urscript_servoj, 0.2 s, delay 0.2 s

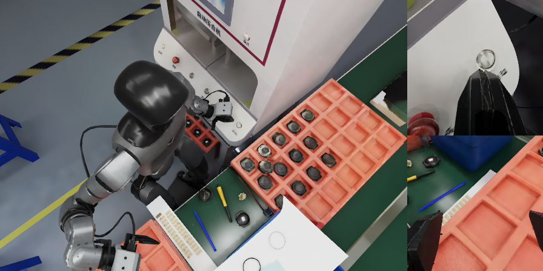R joints 20 -39 -71 -49 28 74 74, 170 -271 172, 74 35 -57, 42 -91 -2, 80. L joints 55 18 6 -51 -28 23 28, 119 263 18, 70 41 -59, 41 -90 -13, 0. Camera 261 -167 890, -21 34 -92, 85 53 0
servoj([0.3460, -0.6859, -1.2369, -0.8514, 0.4902, 1.2872, 1.2829]) # right
rq_move(0) # right
servoj([0.9528, 0.3151, 0.1093, -0.8915, -0.4862, 0.4009, 0.4876]) # left
rq_move(255) # left

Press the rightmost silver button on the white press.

servoj([0.8753, 0.3933, 0.0519, -0.9085, -0.5300, 0.4551, 0.5707]) # left
